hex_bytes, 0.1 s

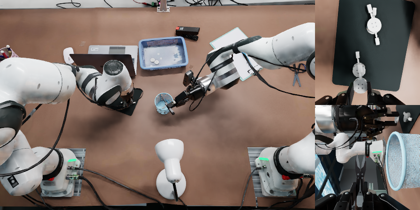R 43 873 294, -87 0 -50, 0 100 -1, 17. L -162 969 360, 2 100 1, 22 -1 97, 27. Camera 1028, -2 95 32, 100 2 0

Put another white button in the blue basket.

800800800800800800D027DF81C7D87FC7FE8EAFEE
